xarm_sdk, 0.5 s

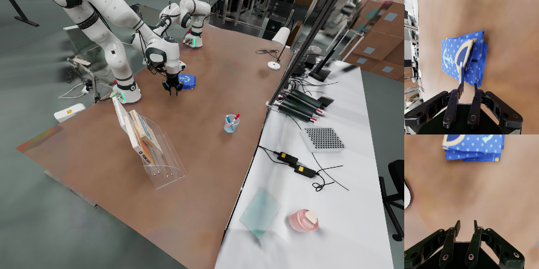R 343 -444 138, 1 -1 -100, 89 46 0, 41. L 86 -155 61, 49 39 -78, -64 -45 -62, 31. Camera 857 -1154 869, -20 55 -81, 89 45 9
right.set_servo_cartesian([342.6, -444.2, 138.3, 179.8, 0.5, 117.5])
right.set_gripper_position(405)
left.set_servo_cartesian([86.5, -154.9, 61.1, -141.4, 1.5, -53.3])
left.set_gripper_position(306)

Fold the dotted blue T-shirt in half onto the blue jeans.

right.set_servo_cartesian([342.2, -442.8, 138.4, 180.0, 0.0, 117.8])
right.set_gripper_position(400)
left.set_servo_cartesian([82.9, -161.0, 96.3, -144.8, 0.5, -53.2])
left.set_gripper_position(347)
